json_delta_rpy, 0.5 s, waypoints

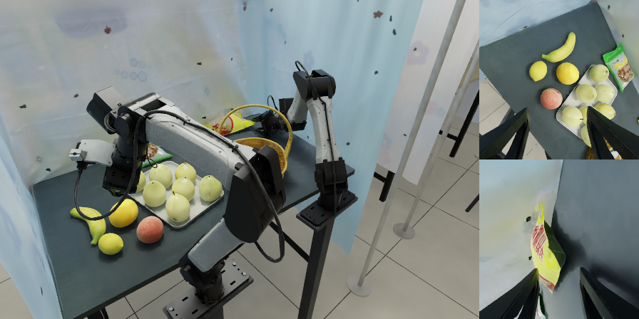R 511 -395 39, 92 16 -36, -33 -16 -93, 45. L 231 299 260, 52 15 -84, 73 -59 35, 65. Camera -384 459 719, 62 -53 -58, -65 -76 -1

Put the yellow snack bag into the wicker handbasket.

{"right": {"position": {"x": 38.3, "y": 5.2, "z": -1.1}, "rotation": {"roll": -1.2, "pitch": -0.9, "yaw": -0.1}}, "left": {"position": {"x": -0.6, "y": 0.1, "z": -0.6}, "rotation": {"roll": 0.1, "pitch": -0.2, "yaw": -0.5}, "grip": 0.65}}
